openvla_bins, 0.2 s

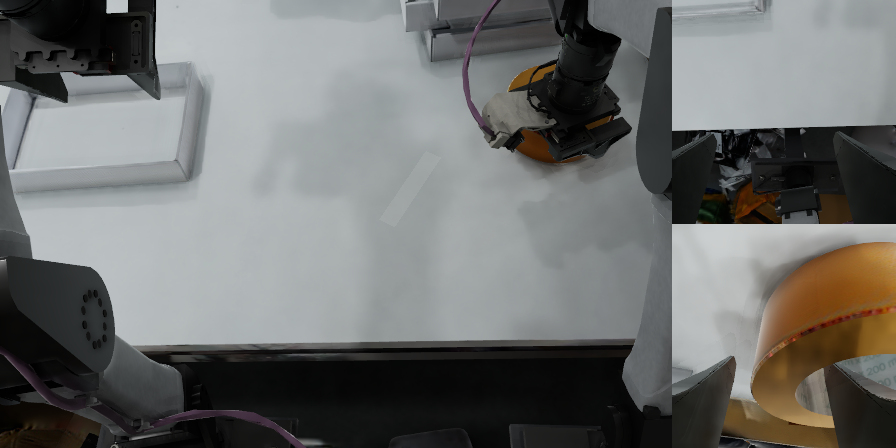R 323 -118 835, 9 52 85, -38 -77 51, 67. L -212 -130 585, 9 7 99, 100 -2 -9, 87. Camera 721, -9 -51 -86

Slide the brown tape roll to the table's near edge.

128 128 128 128 128 128 193 128 128 128 128 128 128 255
